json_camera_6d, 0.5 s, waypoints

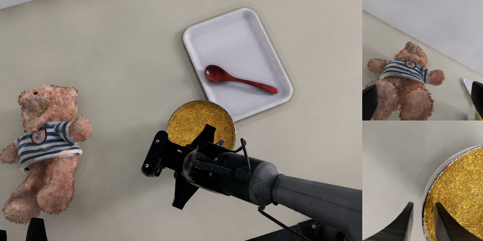R 14 93 723, -12 12 99, 40 -90 16, 22. L -271 185 577, -10 -88 46, 81 -34 -49, 99. Camera 798, 1 -23 -97
{"right": {"position": [0.014, 0.093, 0.723], "rotation": [-0.908, -0.415, -0.066, 0.401, -0.903, 0.157], "gripper": 0.022}, "left": {"position": [-0.271, 0.185, 0.577], "rotation": [-0.585, -0.323, -0.744, 0.806, -0.340, -0.486], "gripper": 0.099}}

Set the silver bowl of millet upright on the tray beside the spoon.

{"right": {"position": [0.013, 0.093, 0.725], "rotation": [-0.907, -0.416, -0.071, 0.402, -0.902, 0.157], "gripper": 0.000}, "left": {"position": [-0.271, 0.185, 0.577], "rotation": [-0.585, -0.322, -0.744, 0.805, -0.339, -0.486], "gripper": 0.099}}
